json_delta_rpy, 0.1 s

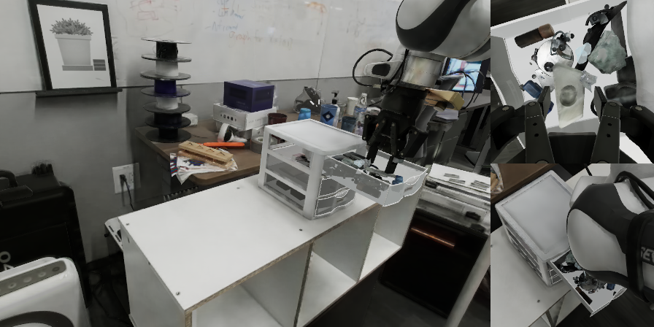R 548 -90 152, 1 13 -99, 96 -26 -2, 53. Camera 272 515 393, 70 -59 -40, -61 -79 7

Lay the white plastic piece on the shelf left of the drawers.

{}
